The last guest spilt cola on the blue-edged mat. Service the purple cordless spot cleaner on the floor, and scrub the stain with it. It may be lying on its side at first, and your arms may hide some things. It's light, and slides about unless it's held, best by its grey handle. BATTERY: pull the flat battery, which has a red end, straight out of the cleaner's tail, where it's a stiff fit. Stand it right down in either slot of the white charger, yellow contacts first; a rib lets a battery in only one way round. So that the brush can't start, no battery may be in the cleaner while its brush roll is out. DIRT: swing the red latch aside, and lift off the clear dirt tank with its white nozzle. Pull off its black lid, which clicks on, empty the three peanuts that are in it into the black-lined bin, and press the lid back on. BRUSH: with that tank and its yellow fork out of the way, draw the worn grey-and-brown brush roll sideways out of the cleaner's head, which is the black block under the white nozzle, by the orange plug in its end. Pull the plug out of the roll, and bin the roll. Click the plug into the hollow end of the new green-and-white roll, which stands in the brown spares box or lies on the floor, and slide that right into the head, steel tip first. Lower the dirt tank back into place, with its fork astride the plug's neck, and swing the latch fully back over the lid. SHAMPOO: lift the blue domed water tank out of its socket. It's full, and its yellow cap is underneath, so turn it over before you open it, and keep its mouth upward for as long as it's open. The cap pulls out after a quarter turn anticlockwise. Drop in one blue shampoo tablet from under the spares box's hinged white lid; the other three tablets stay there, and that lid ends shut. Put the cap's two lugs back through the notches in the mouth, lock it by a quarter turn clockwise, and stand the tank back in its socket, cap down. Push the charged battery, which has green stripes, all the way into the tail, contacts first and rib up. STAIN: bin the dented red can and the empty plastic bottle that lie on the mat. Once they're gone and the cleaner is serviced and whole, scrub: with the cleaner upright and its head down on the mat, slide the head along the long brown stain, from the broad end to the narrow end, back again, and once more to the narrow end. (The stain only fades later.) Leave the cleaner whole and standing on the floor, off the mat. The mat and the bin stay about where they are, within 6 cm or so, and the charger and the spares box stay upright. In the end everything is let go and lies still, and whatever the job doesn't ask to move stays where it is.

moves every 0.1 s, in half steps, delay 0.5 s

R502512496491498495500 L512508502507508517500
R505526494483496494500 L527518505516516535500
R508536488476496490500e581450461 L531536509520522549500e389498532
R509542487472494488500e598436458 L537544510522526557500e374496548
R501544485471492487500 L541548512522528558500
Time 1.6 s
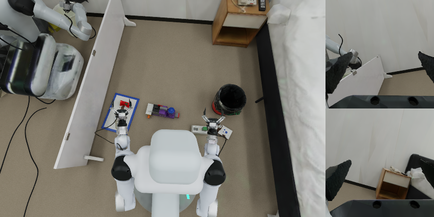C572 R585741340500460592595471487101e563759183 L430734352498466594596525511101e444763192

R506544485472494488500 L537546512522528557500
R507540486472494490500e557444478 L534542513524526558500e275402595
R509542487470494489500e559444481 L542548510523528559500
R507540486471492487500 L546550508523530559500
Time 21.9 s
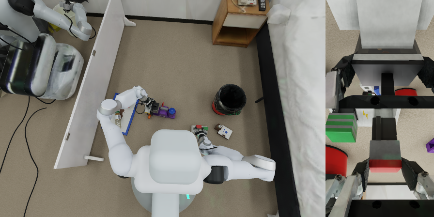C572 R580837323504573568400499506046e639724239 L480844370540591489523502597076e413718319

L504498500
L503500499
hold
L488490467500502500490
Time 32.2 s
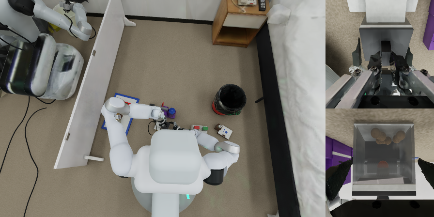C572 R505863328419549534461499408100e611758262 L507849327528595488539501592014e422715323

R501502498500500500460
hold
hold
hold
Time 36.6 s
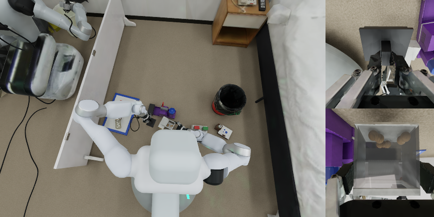C572 R517847329424549543450498414076e625746256 L475826330527595488539501592014e394693309

R604372529500540518490
R610382532498540517490
R617394543498542517490
R621402549499544515490
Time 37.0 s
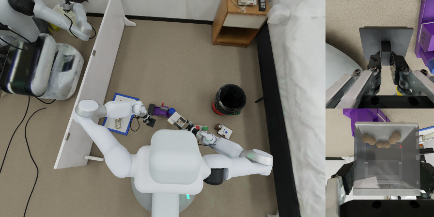C572 R539820330434546559430490430076e639723245 L475826330527595488539501592014e394693309

R625416558499546515490
R628422566500548518490
R629436578500548518490
R629446585499550515490
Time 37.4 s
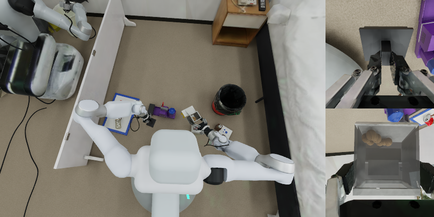C572 R565798336451542576413479455076e645698238 L475826330527595488539501592014e394693309

R633462596499550515490
R633470605499552515490e504536513
R627480615499552515490
R621486619501552516490
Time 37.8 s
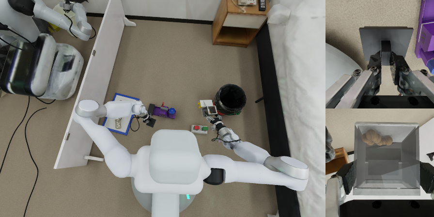C572 R594786347476543587406468490076e644684235 L475826330527595488539501592014e394693309

R608492617505552521490
R595490617510552523490
R556486588523546534490
R523480559536540543490e481580519
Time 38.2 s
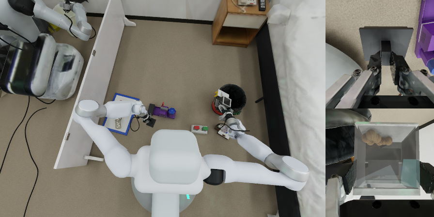C572 R623782364505547588413458528076e644687236 L475826330527595488539501592014e394693309

R505482534543534547490e482570500
R496488521547530549490
R499492515547526549490
R500492513546524551490
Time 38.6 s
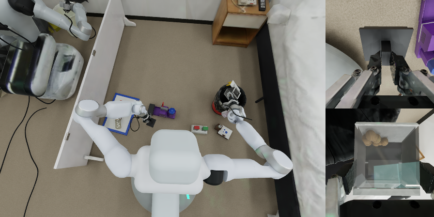C572 R643784384529549582437445555076e643708243 L475826330527595488539501592014e394693309

R507492508546524551490
R511492506548522552490e441610467
R511494501548518552490e431612464
R519496494548518554490
